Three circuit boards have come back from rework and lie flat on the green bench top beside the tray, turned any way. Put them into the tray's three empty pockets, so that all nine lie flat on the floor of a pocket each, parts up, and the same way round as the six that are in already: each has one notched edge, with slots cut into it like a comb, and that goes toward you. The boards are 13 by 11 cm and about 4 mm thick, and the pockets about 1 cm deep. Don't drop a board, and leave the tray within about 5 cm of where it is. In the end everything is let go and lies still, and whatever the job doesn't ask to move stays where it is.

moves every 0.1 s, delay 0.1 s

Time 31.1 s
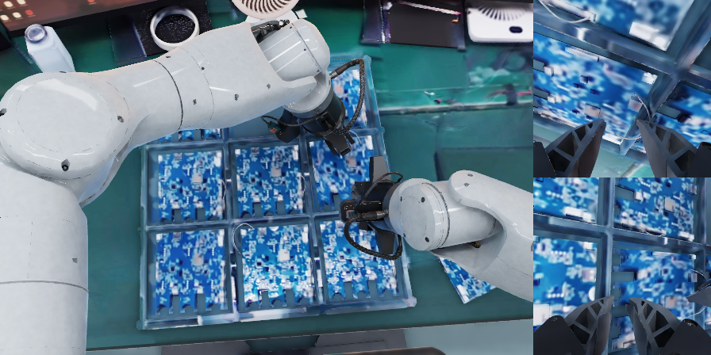C570 R538690311474591533491463593019e621618249 L534691340542591497463520591032e452597296

R507489496 L505490496
R519491489499502499518 L514493487497499499483
R528493483497503498518 L522497481496498499483e512496501
R543498474496503497511 L533500471494497499489e519499500
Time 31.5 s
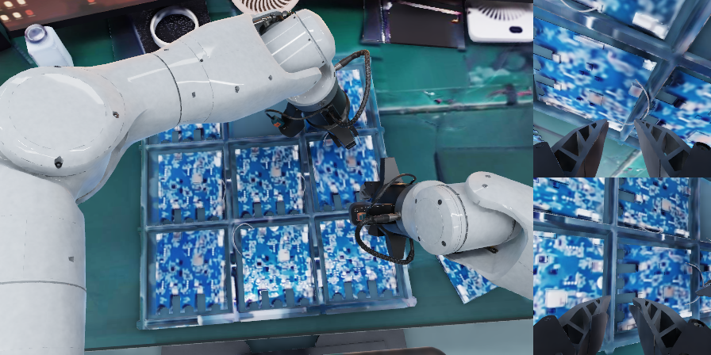C570 R542686307474591532492465593030e624610246 L537687339542590497461521589022e453596296

R552501469495504497500 L537501467493497500500
R561504464494505495500 L542501462492497498500
R562503464494504494500 L544501460492496497500
R564504463493504493500 L545501457492495497500
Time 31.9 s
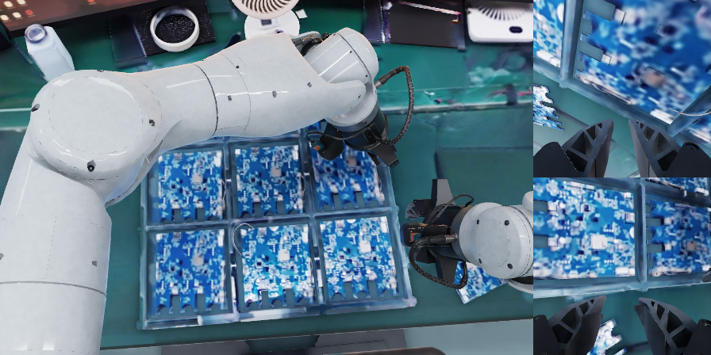C570 R562685297478593528497470595036e628583240 L553687329544589493455529585016e461597296

R565503464493505494500 L547500453492496497500e526507495
R561505468494506494500e482450499 L545503452492497497500e528506494
R559508472495506494500e485465502 L540507457493497498500
R545513476495504496500 L531512466494497498500
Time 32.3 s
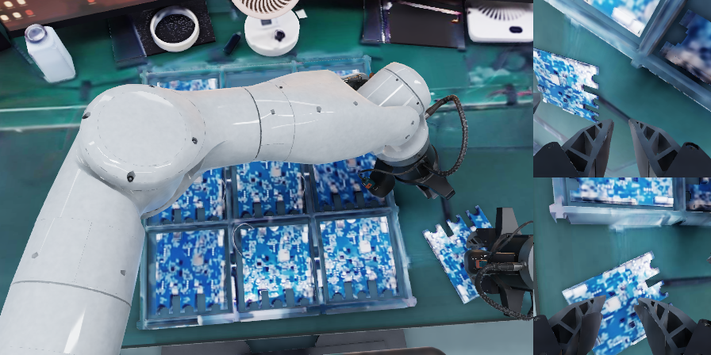C570 R585687285485596522501478598036e623560238 L571687313549586488451539578016e470601294

R536515481496503496500 L525514473495498498500
R519512490498502498500 L513512484497499499500
R509508495 L505509490
R503504498 L501505495
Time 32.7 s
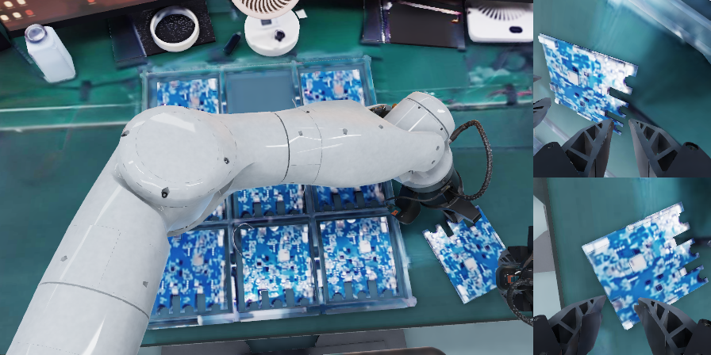C570 R596691279490598518504482598036e622557239 L580691306551585486449543575016e476606292

R502502499 L501502494
R502502499 L501501494
R502501500 L501501494
L501501494
L501501495
L501501495
L501501494
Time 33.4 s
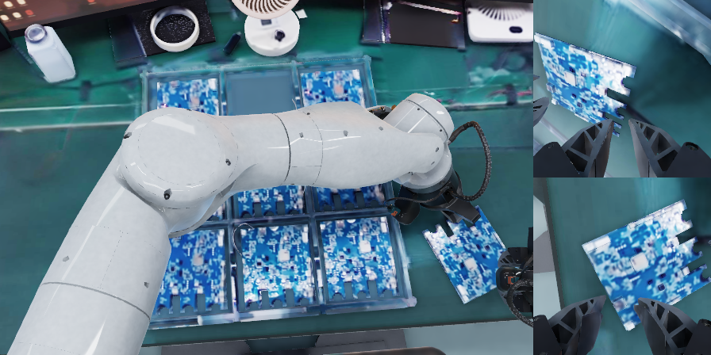C570 R596692279489598518504482598036e622558239 L580692306551585486449543575016e476606292

L500501494
L500501494
L500501494
L500501494
L500501495
L500500496
L500500497
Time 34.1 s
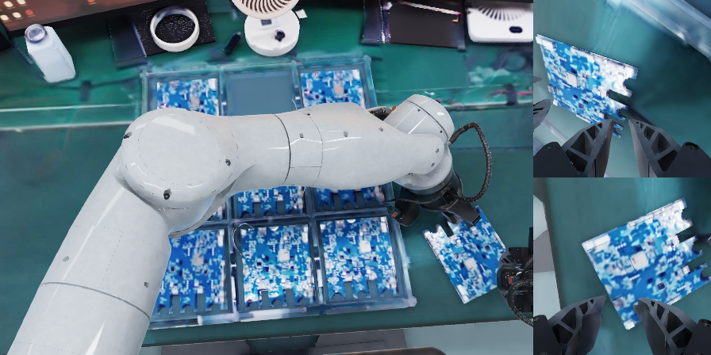C570 R597692279490598518504482598036e622558239 L580692306551585486449543575016e476607292

L500501497
L501500497
L501500497
L500500497
L500500497
L501500497
L501500497
L500500497
L500500497
L501500497
R499501500 L500502497
R499502500 L500503497
R499505500 L499505496
R500506501500499500500 L498507497
R499507501 L498509496499499500500
R499507502 L499510497
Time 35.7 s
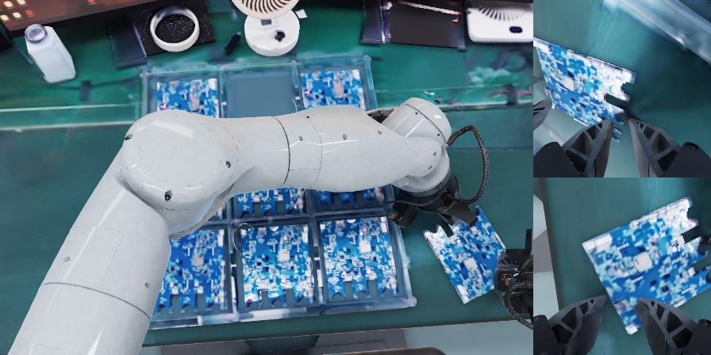C570 R596694279490598518503482598036e623560239 L579694305551585486449543575016e476607291

R499505501 L499507497
R500503501 L500504497
R500502501 L501502497
R500502501 L500502497
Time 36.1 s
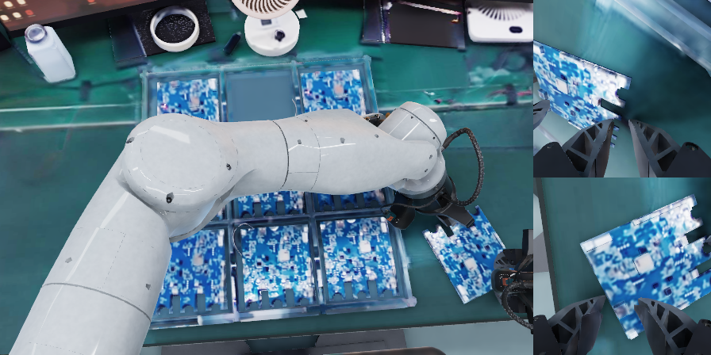C570 R596695279489598518503482598036e624561240 L579696306552585486448543574015e476609291

R500502501 L500502496
R500502501 L500502496
R500502501 L500502497
R500502501 L500502497
R500502501 L500502496
R500502501 L499502496
R500499501 L500500496
R500496502 L500497495
R499497503 L501498494
R498499504 L502500494
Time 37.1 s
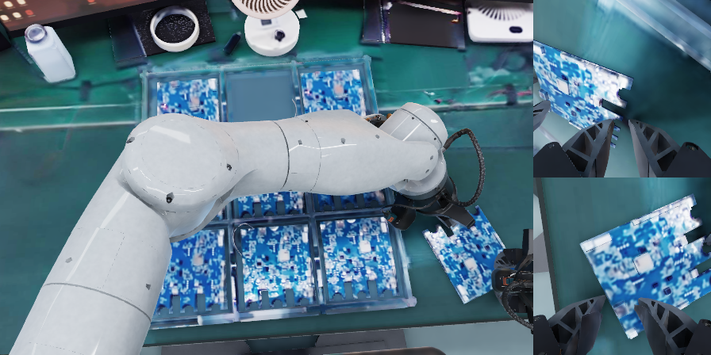C570 R596695279489598518503482598036e624561240 L579696305551585486448543574015e476609291

R497500506 L503502492
R496500507501500500500 L504502489499501500500
R496498509502499500500 L506500485497502499500
R495497510503499501500 L506498483497503499500
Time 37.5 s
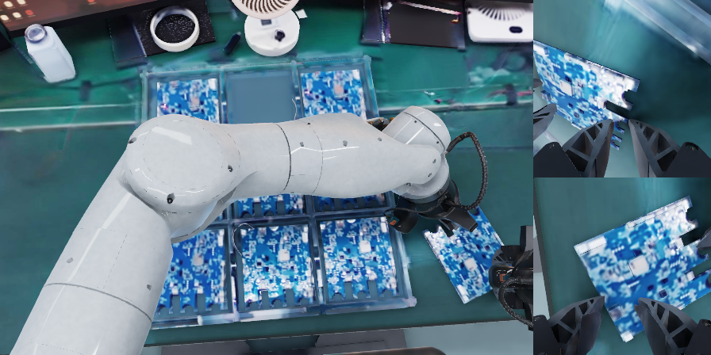C570 R596695281490598518503482598036e624562240 L580696304551585486448543574015e476609291

R495496511503499501500 L507496481497503499500
R494495513503499501500 L508494478496503498500
R494492513503496501500 L506491479496500498500
R495489514504493501500 L505488480496497498500
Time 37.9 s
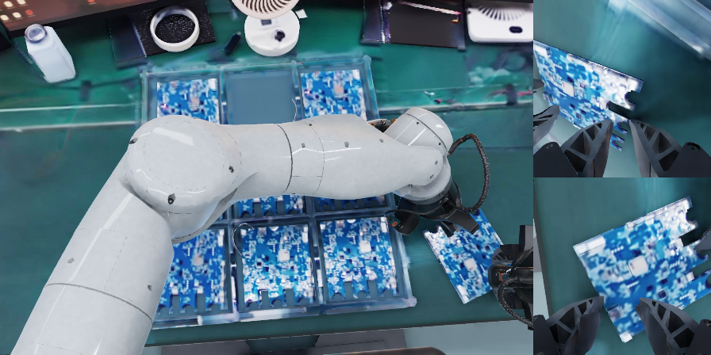C570 R595695281490598518502483598038e624562240 L580696303551585487448543574017e476609291

R497488516504488502500 L503487479496492498500
R497488516503484502500 L501488478496487498500
R499491518503480501500 L499490475496484497500
R499494518503477501500 L498493474496482497500e480519497
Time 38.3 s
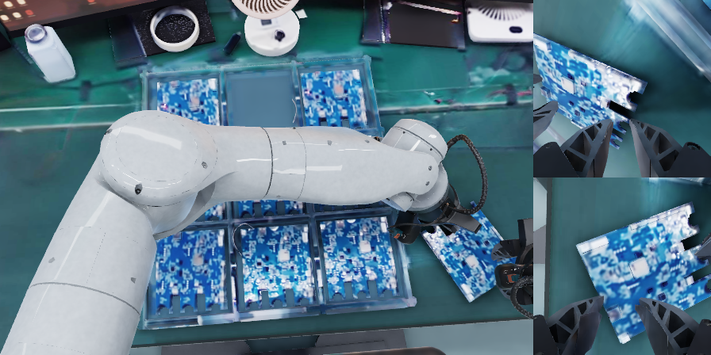C570 R595693283485598516484482597038e623560240 L578693303553585497435542563017e470610292

R498496519503475501500 L497494473496480498500e483523495
R496497519502475501500 L498494472496478497500
R494498518502475502500 L500494473497477497500
R492498518502474503500 L501495474497477497500
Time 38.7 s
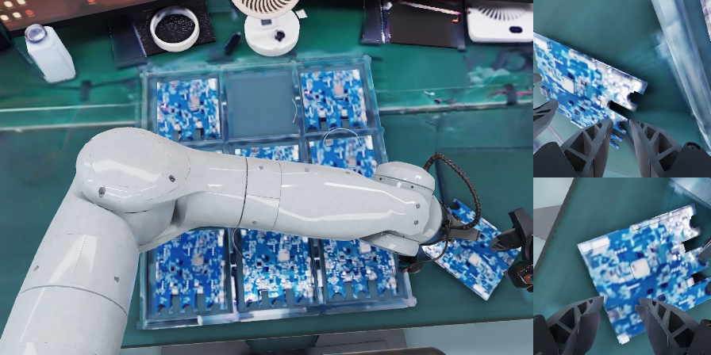C570 R597692287481598510451482585038e624562242 L574692300551585516417543536017e464617290

R491498518502474503500 L503494475498477497500
R489498518502474503500 L504494476499477496500
R487498517501474503500 L506494476499477496500
R485498516501474503500 L506496478499477497500
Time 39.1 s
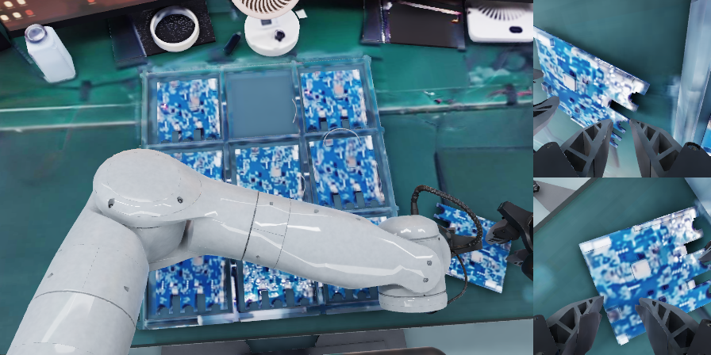C570 R597693292479598502422482560038e625568243 L571692296541584535410544502017e467623287

R485500515502477503500 L508497481499480497500
R484502513502480504500 L509499484499482497500e524513484
R483503509501485505500 L509500488500487497500e518513485
R484504505500490504500 L510501490500492497500
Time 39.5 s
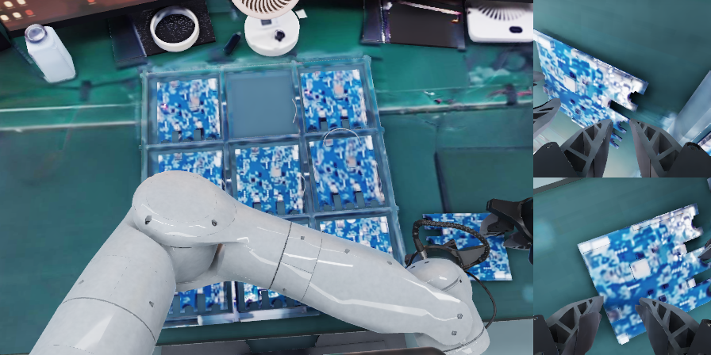C570 R596694297480598496407482532039e628577243 L570693291529584545414544473017e475628282

R485503502500495504500 L510500495501497497500
R485501501500499505500 L510498497
R490500500500500503500 L507497498501501498500
R495499501 L504497498e498508495
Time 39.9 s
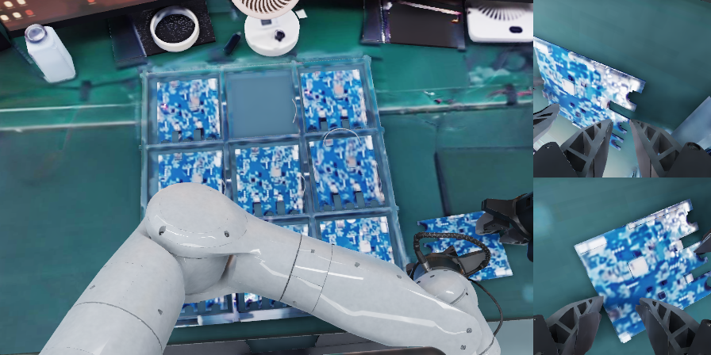C570 R595695298480598495405482526039e629583242 L570695289526585546416543468017e477630280

R501499502500500501500 L499498497500501499500e495509495
R507499503500500500500 L494501495
R506499503 L496500496
R503499503 L498501497
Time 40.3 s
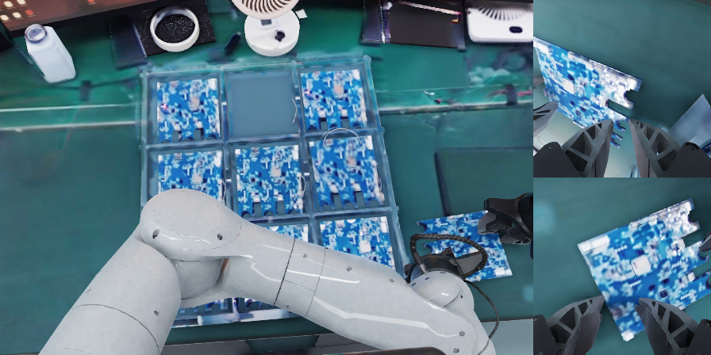C570 R596695298479598494405481526038e629583242 L569695289527584547416544468016e476632279

R500499502 L501500497
R500499502 L501500498
R500499502 L501500498
R500499502 L501500498
R501498502 L501500498
R501498502
R501499502
R501499502
R500499502
hold
R500498501
R501496502 L499497499
R502494502 L498494499
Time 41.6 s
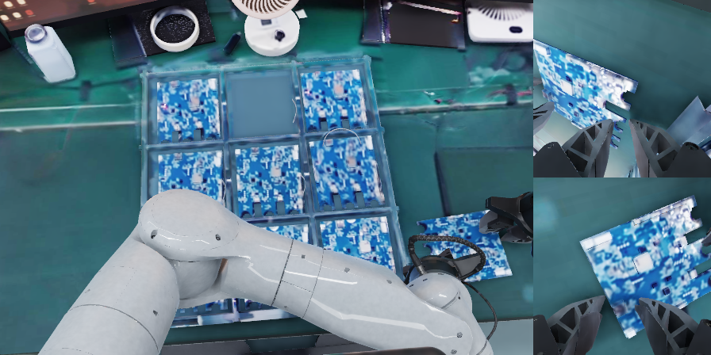C570 R597695299479598494405481527038e629583242 L569695288527584546416544469016e475632279

R503492501501501500500 L497492502500501501500
R503491499501503500500 L497492505500503501500
R504494494500509500481 L497493508500510501507
R505498491500514501481 L498495512500516502507
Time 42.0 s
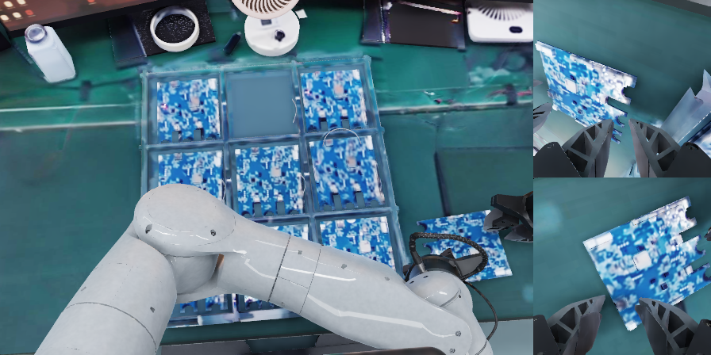C570 R598693299478597496407480531034e628577243 L568693288529585544414543473017e473631281

R506499485501521502489 L499497519500523503505
R506499481501527503500 L501497522500529503500
R504498475501528502500 L502498526501531503500
R501498475501529502500 L505498527502532502500
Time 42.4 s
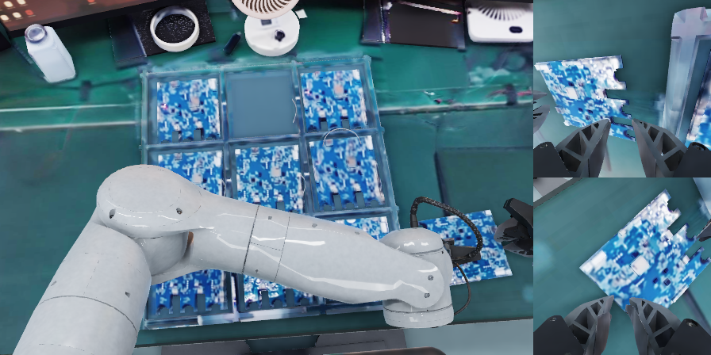C570 R599693294474596507423475559019e625567243 L569692293540587530409540507022e465626285

R495498475502529502500 L508498526503532503500
R492499477503530502500 L510499525503531503500
R486499479502530502500 L515499521503532503500
R484499481502529502500 L515500519504532503500
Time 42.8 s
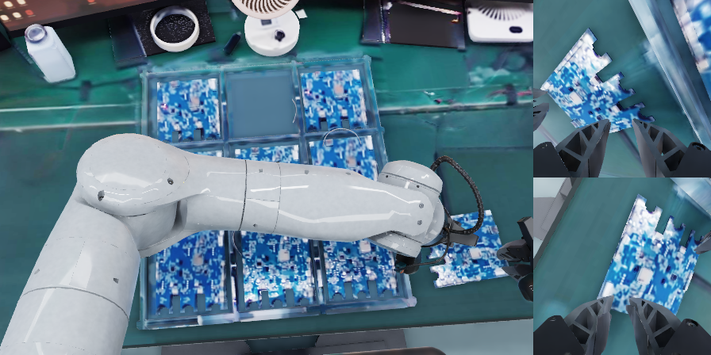C570 R598693285477595522457470585019e623559241 L573692300548587510422537551022e465617290

R480498486504529501500 L517500515505531502500e529483500
R480498487504529501500 L516501513505531502500e535483497
R478498491503523502500 L514501508503525502500
R481499494502518501500 L510500509503519502500
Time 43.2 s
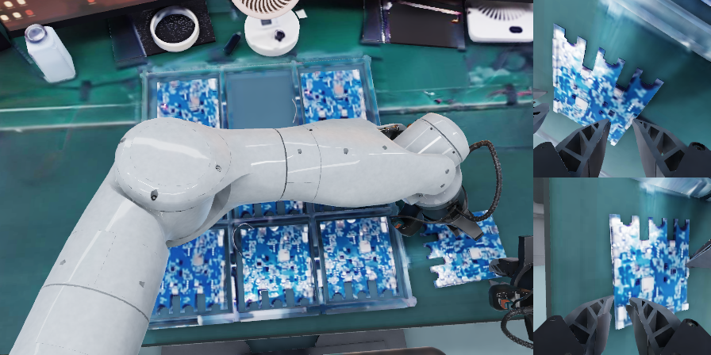C570 R592692280488593534495465594019e623559238 L580692303546588491454532583022e476610291

R487499499501512501500 L506500506503513501500
R490499499501507501500 L503500506503507501500
R496499501501503500500 L501500504501503501500
R496500500 L501500503e505494499
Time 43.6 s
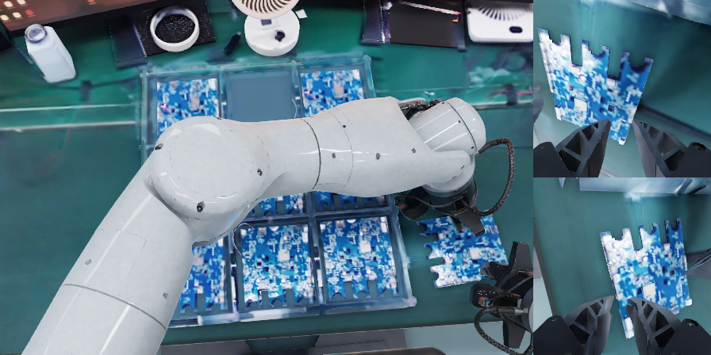C570 R588692279494593537510463593019e625563237 L583692304543589486469530590022e484606289

L500500504
L500499504
L500499503
L501499502
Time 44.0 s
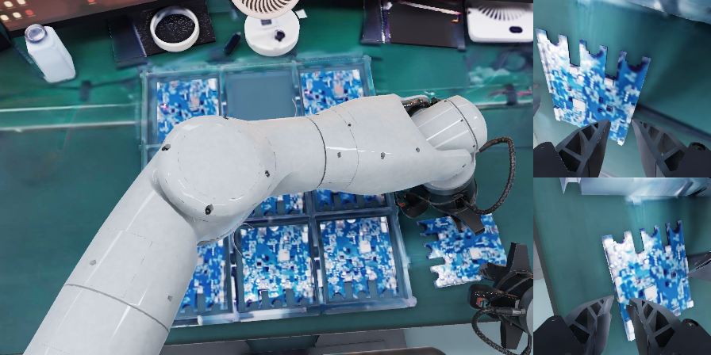C570 R588692279493593537510464593019e625563237 L583692305543589485469530590022e485605289

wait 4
L500500501
R500501500 L500501501
R499504501 L499505501
R500506502 L499507501
R501507501 L499509500
R501507500 L499509500
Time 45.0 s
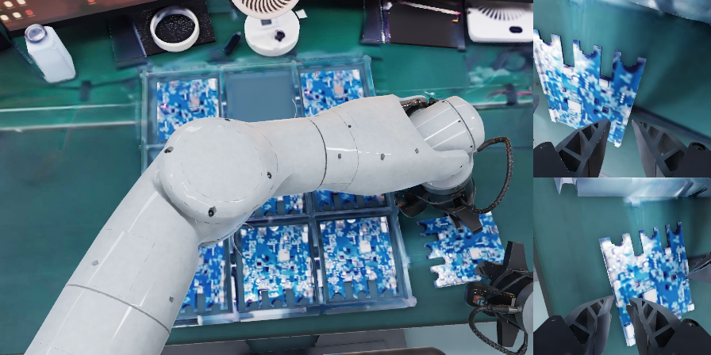C570 R587693279493593537510463592019e625565237 L583694305543589486469529590022e486605289

R501506500 L499507500
R501504500 L500505500
R502502500 L500502500
L499502499
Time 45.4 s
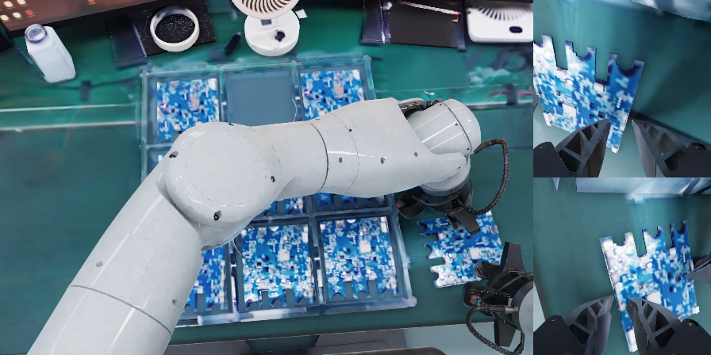C570 R587695279493593537510464593019e626567238 L583696306543589486469529590022e486606288

L499502499
L499502499
L499502499
L499502500
L499502500
L499502499
R501499500 L499500499
R501497501 L499497498
R501498502 L499498497
R501500504 L500500497
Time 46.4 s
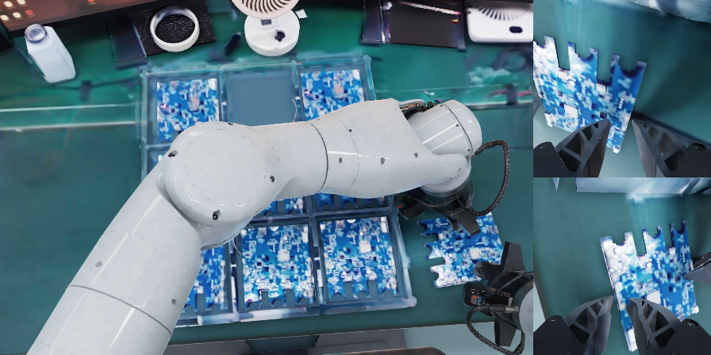C570 R587695280493593537510464593019e626567238 L583696305543589486469529590022e486606288

R500501505 L501502495
R500500507 L502503492
R500498508502500500500 L503501488498501499500
R500496511503500500500 L503499485497502499500
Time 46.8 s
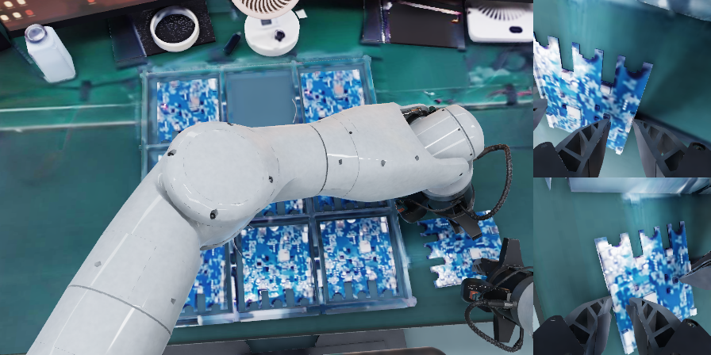C570 R587695281493593537510464593019e626568238 L583696304543589487469529591023e486607288

R500494512504500500500 L504496482496502499500
R499491514504499500500 L505493479496503499500
R496483517504497500500 L501485483496501499500
R494476519504495499500 L497479487496499499500
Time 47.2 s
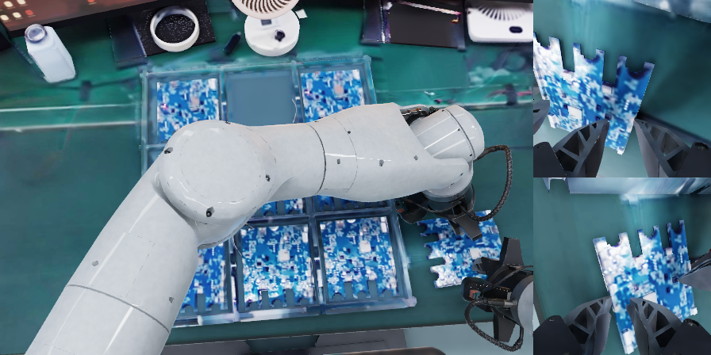C570 R586694281493593536510465593020e626567237 L582695304543589487469528591025e484606289

R487475528505491499500 L487478495496494499500
R480478535505487500500 L478481501496491499500e468486514
R473484543505483500500 L470487508496487498500e461487514
R467489547505481501500 L464493513497485499500
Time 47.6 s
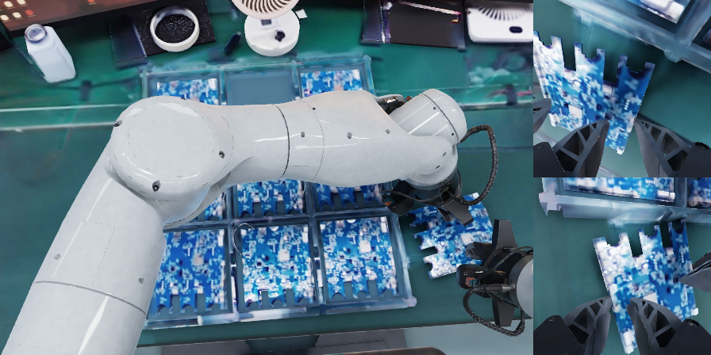C570 R581688287489593534497465594020e625565237 L574688309545589492456529585025e473602293

R466492548505482501500 L462497512497485499500
R467493546505482501500 L465497511497486499500
R466493546504482502500 L466497510496486499500
R466493546504483502500 L467497511497485498500
